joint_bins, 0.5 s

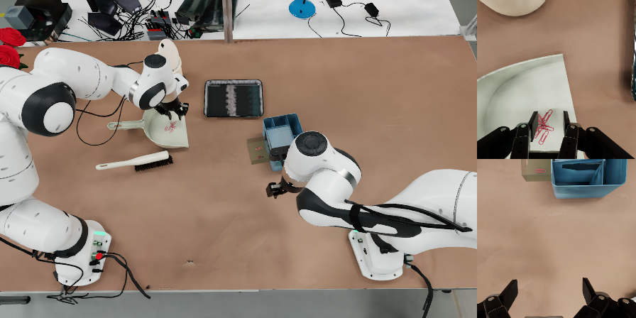R joints 39 -32 33 -161 24 131 42, 113 -196 186, 0 -1 -100, 19 -98 1, 88. L joints -26 29 -6 -120 8 149 -33, 508 231 38, 1 1 -100, -6 -100 -1, 39. Camera -192 -29 1141, 41 -1 -91, -2 -100 0

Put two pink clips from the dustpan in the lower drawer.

128 128 128 128 128 128 128 255 131 131 128 128 128 131 131 111
